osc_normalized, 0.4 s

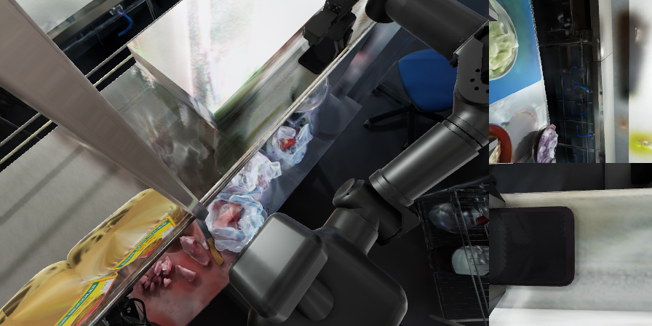R 330 -551 503, 0 0 -100, 100 -1 0, 75. L 462 334 217, 93 -25 -28, -26 -97 -1, 107. Camera 149 18 1108, 21 -24 -95, -76 -65 0

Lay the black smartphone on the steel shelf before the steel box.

[0.000, -0.002, -0.003, 0.000, 0.001, -0.016, -0.69, 0.000, 0.000, 0.000, 0.000, 0.000, 0.000, -1.00]
